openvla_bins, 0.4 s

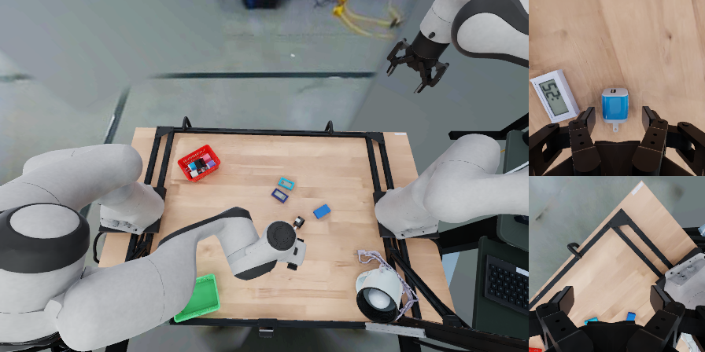R 405 -275 717, -1 41 91, 70 66 -28, 85. L 24 269 863, -5 41 91, -31 86 -40, 54. Camera 930, 2 -41 -91

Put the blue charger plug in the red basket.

128 128 128 128 128 128 255 128 129 129 129 128 128 163
